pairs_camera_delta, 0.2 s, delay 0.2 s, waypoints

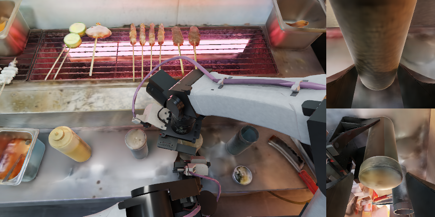R 80 91 582, -2 47 88, 25 -85 46, 80. L 85 154 687, 0 -86 51, 100 1 0, 58. Camera 708, 1 -46 -89

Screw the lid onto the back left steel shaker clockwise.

R: position x=+0 y=+0 z=+0 rotation rx=+0.3 ry=+0.2 rz=-0.4 grip=-16 | L: position x=+0 y=+0 z=+0 rotation rx=+0.1 ry=-0.7 rz=-0.2 grip=-14
